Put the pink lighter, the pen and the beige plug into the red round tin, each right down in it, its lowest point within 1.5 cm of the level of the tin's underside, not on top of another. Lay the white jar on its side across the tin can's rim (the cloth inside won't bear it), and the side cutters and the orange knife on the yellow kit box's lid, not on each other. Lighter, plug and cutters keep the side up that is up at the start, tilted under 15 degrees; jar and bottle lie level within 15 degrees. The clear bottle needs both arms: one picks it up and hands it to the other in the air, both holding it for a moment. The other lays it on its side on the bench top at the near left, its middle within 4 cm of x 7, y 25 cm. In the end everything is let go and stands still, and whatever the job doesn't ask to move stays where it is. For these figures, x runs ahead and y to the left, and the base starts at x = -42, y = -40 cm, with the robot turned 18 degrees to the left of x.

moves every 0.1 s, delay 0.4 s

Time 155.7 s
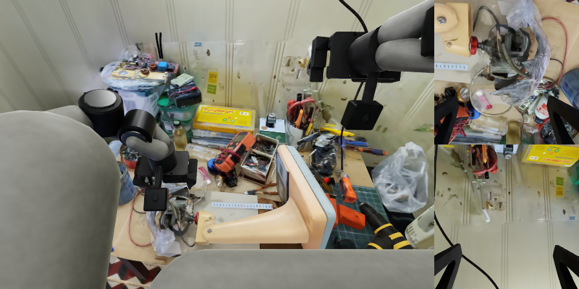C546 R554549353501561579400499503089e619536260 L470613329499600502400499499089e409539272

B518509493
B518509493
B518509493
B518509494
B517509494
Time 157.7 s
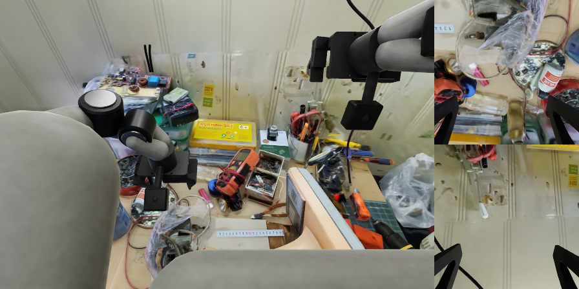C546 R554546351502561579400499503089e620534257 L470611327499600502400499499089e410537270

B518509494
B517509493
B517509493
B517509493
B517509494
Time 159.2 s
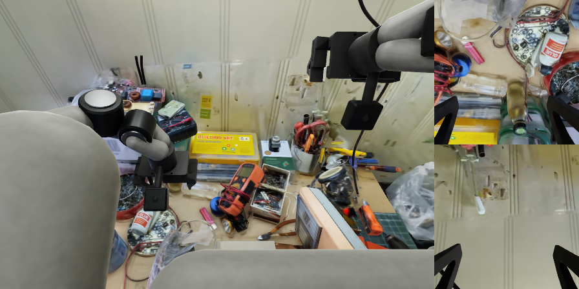C547 R554551349501561579400499502089e620538255 L470615324499600502400499499089e410542266

B517509494
B518509493
B513507495
B509505497
B504503499
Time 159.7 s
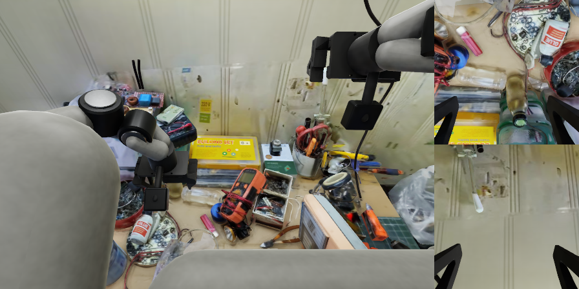C545 R556550349502561579400499503089e621538256 L472615325499600502400499499089e411541268

hold
hold
hold
L494508497500500501479
L487515494500501502479
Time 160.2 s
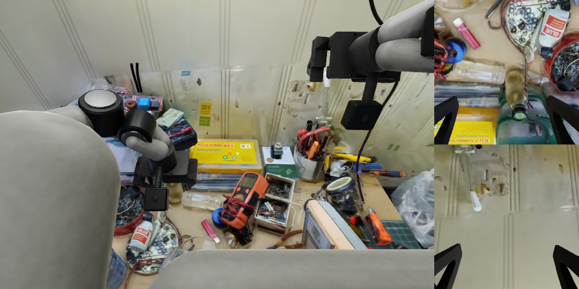C547 R554551347501561579400499501089e621538254 L470615322499600502400499498089e410541263

L475533488500502505489
L469545484499503508500
L464556477498504511500
L463559476499505512500e500517493
L462558475498505512500
L467552479498504510500
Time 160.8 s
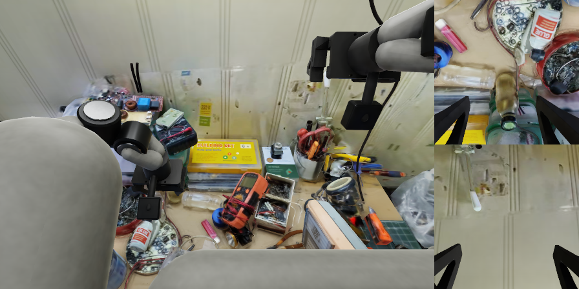C547 R554551347501561579400499501089e621538254 L462625319492600504400492500067e410543261

L479538489499502505500
L490528493499501502500
L499514498
L500505501
hold
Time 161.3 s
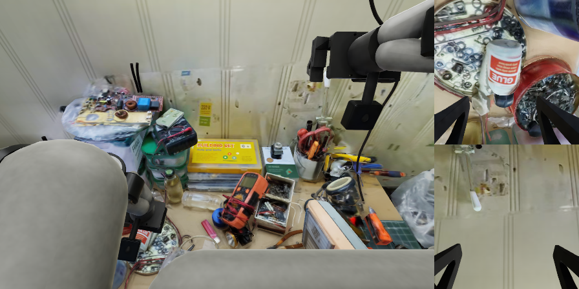C547 R554551347501561579400499501089e621538254 L444651310473596504404473507067e410551258

hold
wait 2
L499508500501501499500
L498515501503502498500
L496524499
L496528498
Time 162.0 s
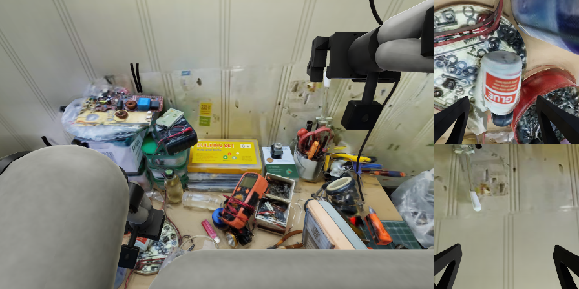C547 R554551347501561579400499501089e621538254 L444654309473596504404473508067e410555257

L497523500
L499517500
L500509500
L500504500
L501501499499500499460
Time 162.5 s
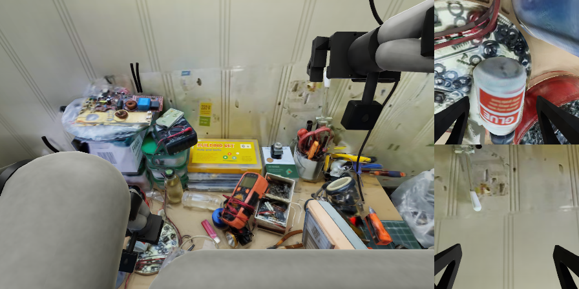C547 R554551347501561579400499501089e621538254 L441663310474596507404474509067e411560256

L500501499500500500460
L500501500500500500460
L501500500500500500460
L500500500500500500460
L501500500500500500460
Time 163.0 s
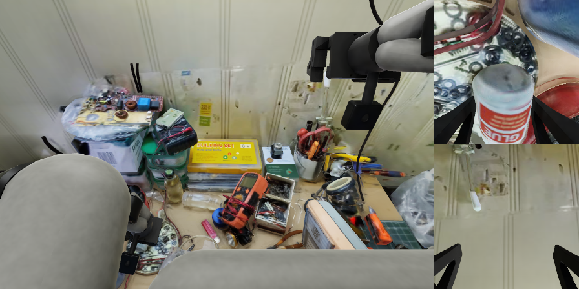C547 R554551347501561579400499501089e621538254 L441666310475597506404474509049e412563256

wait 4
L500491500
L500482500
L500463499500491499490
L494447501502482500490
L491443498502472499490
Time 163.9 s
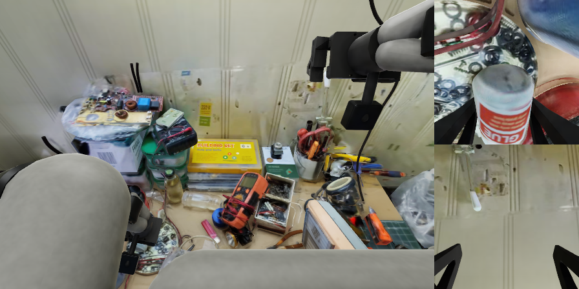C547 R554551347501561579400499501089e621538254 L441666310475597506404475509049e412561256

L488448492502465498490
L486457484501461498490
L486462481501461498490
L483471477501461497490
L482476475502461497490
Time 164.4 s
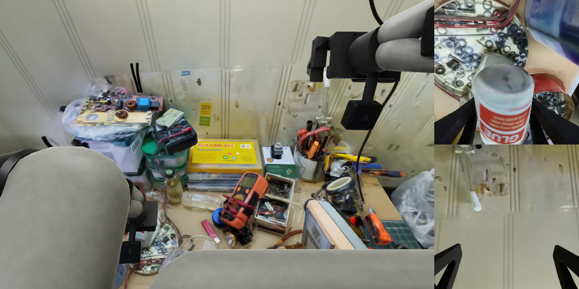C547 R554551347501561579400499501089e621538254 L443644308481598500406482473049e409540255

L477482473502461498490
L477484473502462497490e514467474
L475490475502467498490e512477475
L473494484503473499490
L480506496504482500490
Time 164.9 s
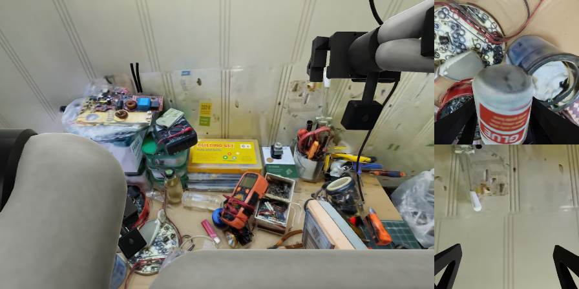C547 R554551347501561579400499501089e621538254 L438632297490599490439486422049e412517249

L486519493501487500490
L494521496500494500490
L501518497
L501509499
L498504500
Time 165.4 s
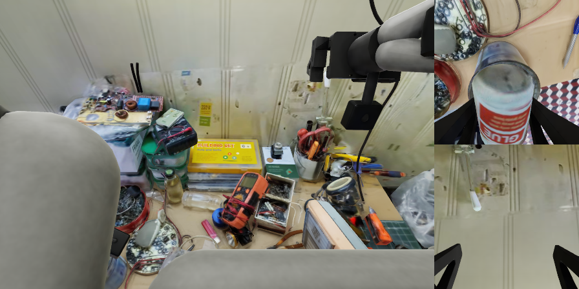C547 R554551347501561579400499501089e621538254 L428631287499600491479491403049e416508242

L497501500501499501520
L497500500501499501520
L498500500500499501519
L498500499
hold
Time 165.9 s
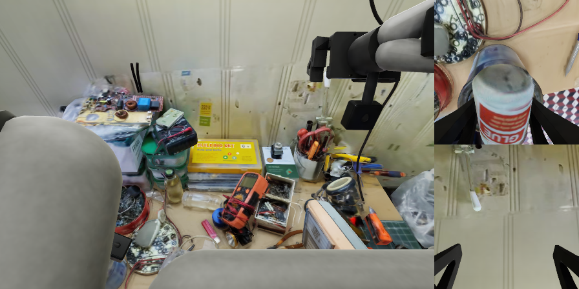C547 R554551347501561579400499501089e621538254 L429636287500600490483490402049e414512244

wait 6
L500491501
L500482502
L499469502501500500467
L500462501500501499467
L497472486501502500479
L494485472e516481474
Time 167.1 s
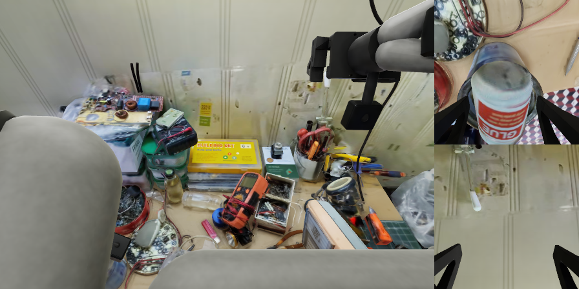C547 R554551347501561579400499501089e621538254 L427634287499600491484491402068e415510242

L495508453502503502500e512490478
L494520452505506503500
L491534451506506504500
L492545446504505504500
L495553452504506503500
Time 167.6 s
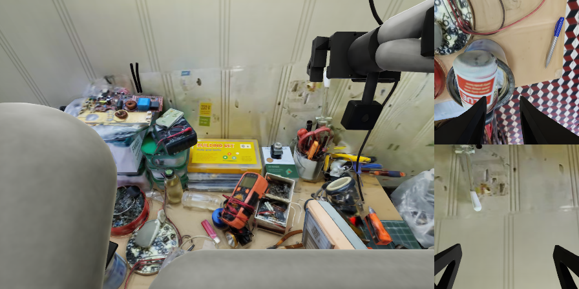C547 R554551347501561579400499501089e621538254 L428626275499600491482491402033e420502236

L504558458503507501500
L504557467502505501500
L506555475502504500500
L506541487502502499500
L505529493
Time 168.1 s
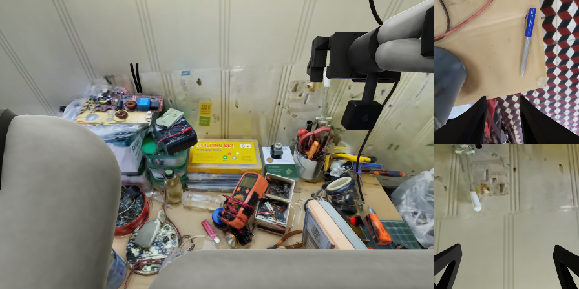C547 R554551347501561579400499501089e621538254 L423644253491600500474498403033e417510238

L503514501
L499506503
hold
hold
hold
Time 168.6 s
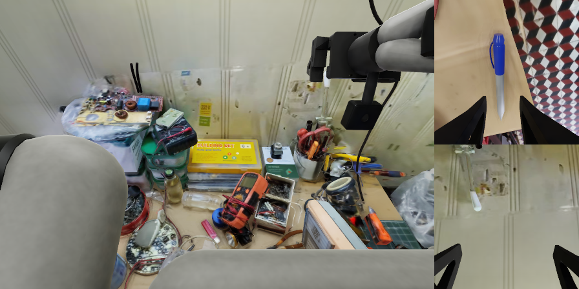C547 R554551347501561579400499501089e621538254 L424664244490599503469499405033e411532246

hold
hold
hold
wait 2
L500506500
L500513500
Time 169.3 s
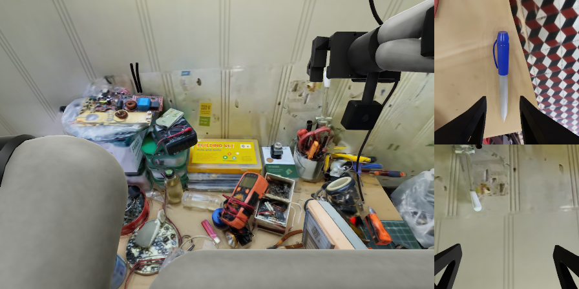C547 R554551347501561579400499501089e621538254 L424665244490599503470500405033e411534246

L501515500
L501513500
L500508500
L499504499
L500501499500500500467
L499500500500500501467
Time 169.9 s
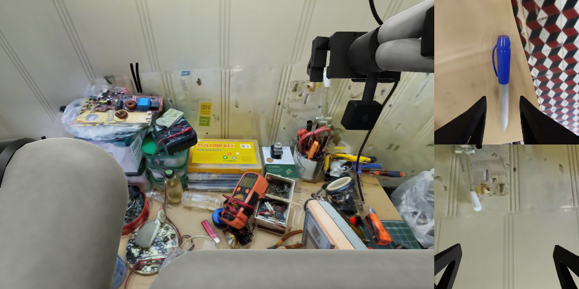C547 R554551347501561579400499501089e621538254 L424670244491600503470500405033e410537247

L499500501500500500481
L499500500500500500492
L500500501500500500492
L499500501500500501492
hold
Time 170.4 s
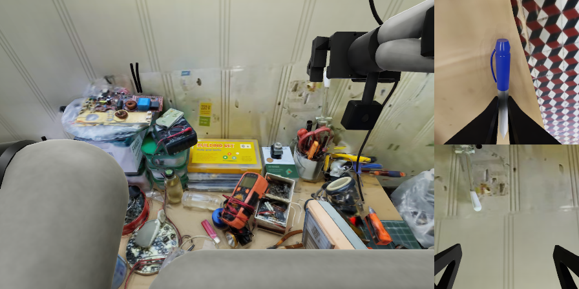C547 R554551347501561579400499501089e621538254 L424671244491600503470500405009e410539247

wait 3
L500491501
L500482501
L500462504500503499492
L496448506499506500492
L494438519499508501492
L494436528500509501492
L494439539501511501492
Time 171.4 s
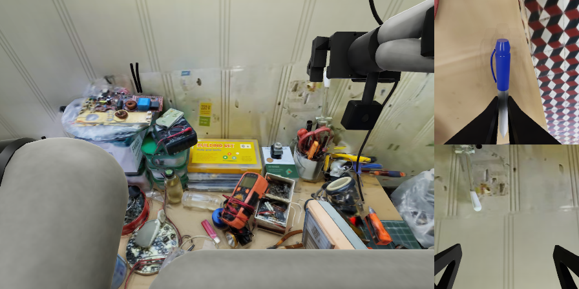C547 R554551347501561579400499501089e621538254 L424665245491599504468501405009e412531245

L492444544500513502492
L493453554500516502492
L497460555500517501492
L497472560500517500492
L501481563499518499492e486515505
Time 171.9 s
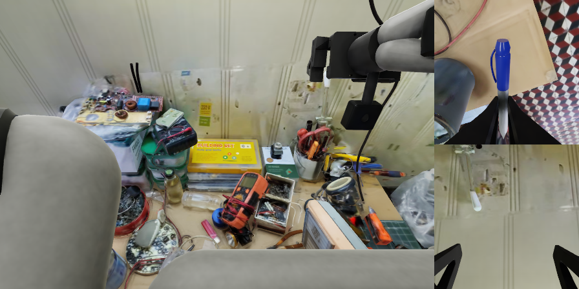C547 R554551347501561579400499501089e621538254 L423636261492600506452501412009e419506236

L504496566499519499492e478529519
L503504569499519500492
L506517569500520499492
L507531558498519498492
L507545549496518499492
